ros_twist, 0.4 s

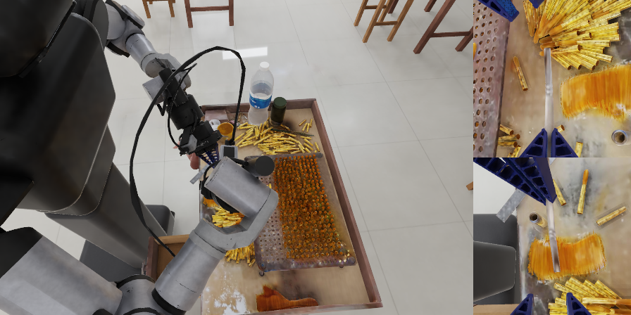R 308 -1 140, -21 49 -85, 98 6 -21, 24. L 291 83 106, 47 -61 -64, -85 -12 -51, 5. Camera 356 -321 825, -1 53 -85, 100 2 0

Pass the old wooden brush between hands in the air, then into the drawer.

right_twist: {linear: {x: 0.001, y: 0.025, z: 0.001}, angular: {x: 0.01, y: -0.01, z: 0.04}}
right_gripper: {position: 0.023}
left_twist: {linear: {x: -0.001, y: -0.026, z: -0.001}, angular: {x: -0.02, y: -0.04, z: -0.12}}
left_gripper: {position: 0.000}
